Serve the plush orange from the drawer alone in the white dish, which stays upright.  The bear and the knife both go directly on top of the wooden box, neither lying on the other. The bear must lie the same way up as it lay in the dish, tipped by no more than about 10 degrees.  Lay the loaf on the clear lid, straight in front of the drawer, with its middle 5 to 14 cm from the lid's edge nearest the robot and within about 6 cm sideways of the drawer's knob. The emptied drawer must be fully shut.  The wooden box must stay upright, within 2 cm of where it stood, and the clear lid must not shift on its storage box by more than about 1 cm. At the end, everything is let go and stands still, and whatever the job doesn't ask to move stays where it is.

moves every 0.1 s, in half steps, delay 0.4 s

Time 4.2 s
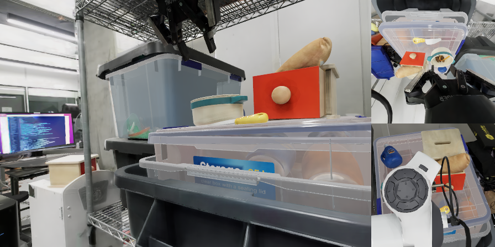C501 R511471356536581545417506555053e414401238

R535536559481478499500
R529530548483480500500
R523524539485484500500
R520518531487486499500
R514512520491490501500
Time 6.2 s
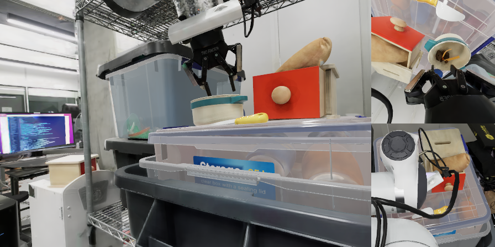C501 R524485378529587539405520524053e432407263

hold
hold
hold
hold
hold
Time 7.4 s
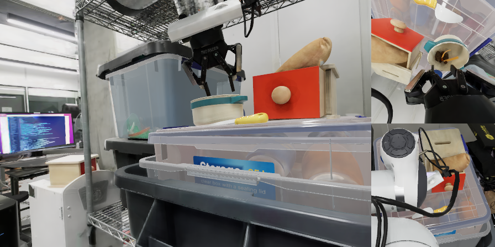C501 R524486377527589538405519524053e432407263

R506528507
R506524507
R506524507
R506522507
R506522507
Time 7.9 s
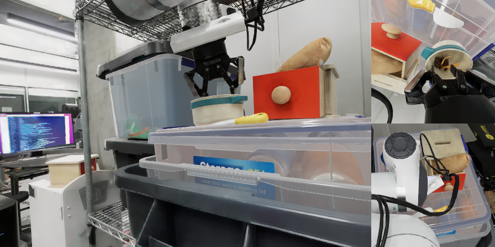C501 R524494377524591533404517523053e434409266

R505518504
R505518504
R503520503
R502516501
R502512501
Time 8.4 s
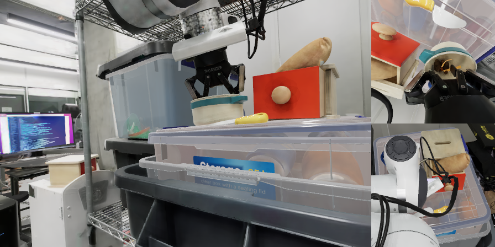C501 R524498377524591533404516523053e435410268

R502506501
R500504500503500497463
R500504500503500497463
R500504500503500497465
R498504499503500497473
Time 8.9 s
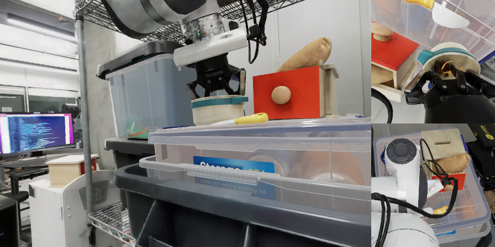C501 R525500377524591533404516523053e436410268

R498504499501500498473
R499502497500500500473
R497502497
R497502497
R497502497
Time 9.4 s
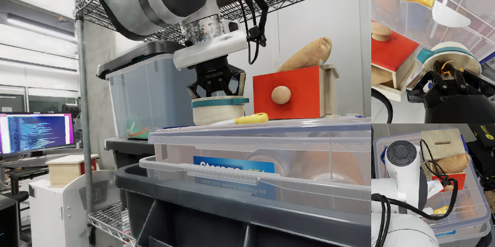C501 R525500378525591534404517524043e436410268

R497502497
R497502497
R497502497
R497502497
R497502497
R497502497
R497502497
hold
R499484497
R499466497
R500434496
R500402496
R503374497504508501490
R511360500508518501490
R522364500512532503490
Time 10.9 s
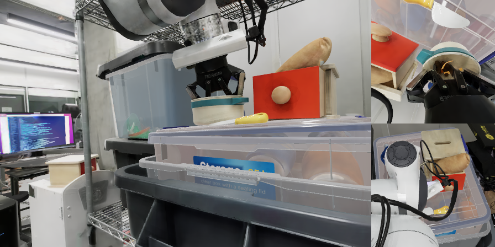C501 R524499377524591534404517524043e435410267

R530372499514542503490
R548398499514548501490
R562416501512552498490
R577440502509554493490
R586456506508556490490
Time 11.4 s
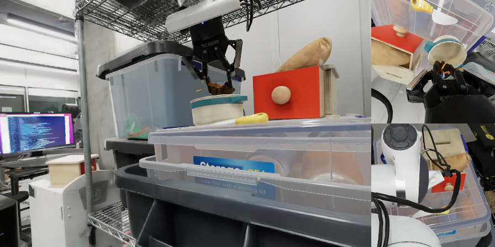C501 R524479376526589537407513534043e432407262

R594466511508556486490
R603472517508554484490
R608474521509554482490
R611472524512554481490
R587472525508540484490
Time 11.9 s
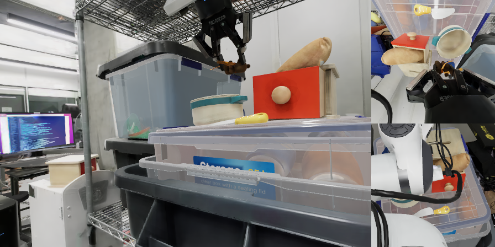C501 R534469373539586533423511562043e432407262

R580478527505534487490
R574482525501530492490
R572484520498530493490
R557484518498524495490
R547490518494518500490
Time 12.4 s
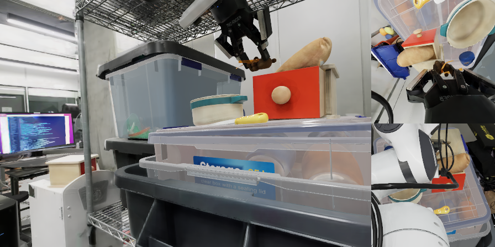C501 R547469373552582524443512581043e436410268

R536494518490512503490
R532496517490508505490
R529498518491506507490
R529500518493504508490
R528500517494504510490
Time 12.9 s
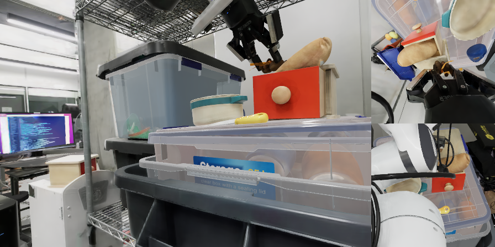C501 R554471373553583516452513587042e440414273

R524502516493502512490
R521502517494502510490
R519498516497502507490
R519496516
R518496515499500502518
